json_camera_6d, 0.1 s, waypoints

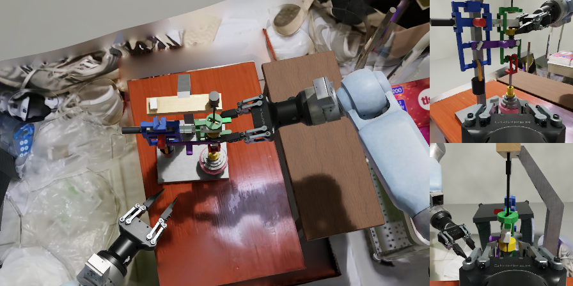R 1 -26 1151, -95 22 20, -16 -94 30, 37. L -99 114 1217, 55 -67 50, 81 56 -16, 32. Camera 1352, 0 -30 -95
{"right": {"position": [0.001, -0.026, 1.151], "rotation": [-0.255, -0.253, -0.933, -0.156, -0.942, 0.298], "gripper": 0.037}, "left": {"position": [-0.099, 0.114, 1.217], "rotation": [0.173, -0.490, -0.854, 0.814, 0.559, -0.156], "gripper": 0.032}}

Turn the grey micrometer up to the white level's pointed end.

{"right": {"position": [0.001, -0.026, 1.151], "rotation": [-0.256, -0.262, -0.931, -0.116, -0.947, 0.299], "gripper": 0.038}, "left": {"position": [-0.098, 0.114, 1.218], "rotation": [0.172, -0.490, -0.854, 0.815, 0.558, -0.157], "gripper": 0.032}}
